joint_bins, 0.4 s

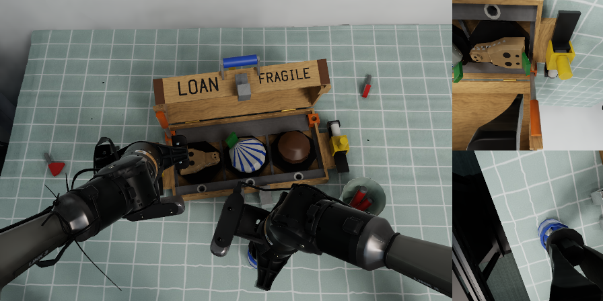R joints 62 88 -54 1 50 -19, 146 -41 90, 5 16 -99, 96 -27 0, 23. L joints -41 87 -46 44 37 97, 309 157 108, 56 8 -82, -13 99 1, 94. Camera 3 0 849, 38 3 -93, 0 -100 -3

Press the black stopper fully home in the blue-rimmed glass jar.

129 131 128 126 127 134 0 128 128 128 128 128 128 245
